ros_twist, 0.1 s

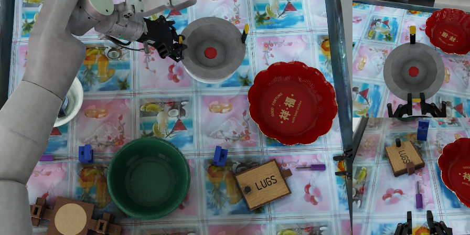R 336 -353 42, -1 79 -62, 100 1 0, 27. L 593 2 153, 12 -65 -75, -98 -19 1, 14. Camera 130 21 1089, 30 -1 -95, -3 -100 0

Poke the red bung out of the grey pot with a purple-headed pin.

right_twist: {linear: {x: 0.010, y: 0.042, z: -0.028}, angular: {x: 0.01, y: 0.00, z: -0.04}}
right_gripper: {position: 0.027}
left_twist: {linear: {x: -0.002, y: 0.008, z: -0.020}, angular: {x: 0.00, y: 0.00, z: 0.00}}
left_gripper: {position: 0.000}
